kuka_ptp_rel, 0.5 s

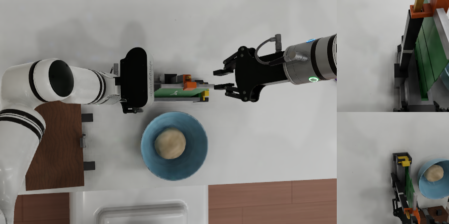R joints 64 88 58 62 -84 79 129, 357 -28 244, -10 46 -88, -100 -4 9, 18. L joints -46 -102 139 35 -113 -51 96, 341 84 45, 0 -54 -84, -100 -2 1, 44. Camera 303 205 854, 0 -22 -98, 1 -98 22

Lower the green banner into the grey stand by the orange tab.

R: PTP_REL {A1 -0.31, A2 2.04, A3 0.14, A4 -1.67, A5 0.10, A6 -1.30, A7 -0.26}
R: GRIP(17.5)
L: GRIP(0.0)
